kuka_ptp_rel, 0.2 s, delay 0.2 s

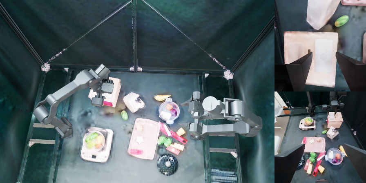R joints 2 42 86 -83 2 2, 23 -239 345, 12 76 -64, 99 -17 -1, 86. L joints 37 86 72 -64 9 55, 199 149 140, 3 -26 -96, -98 16 -8, 52. Camera -272 -47 1349, 37 1 -93, 2 -100 -1

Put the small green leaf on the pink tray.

L: PTP_REL {A1 -8.40, A2 -2.20, A3 -2.15, A4 3.30, A5 -5.00, A6 -22.24}
L: GRIP(53.6)
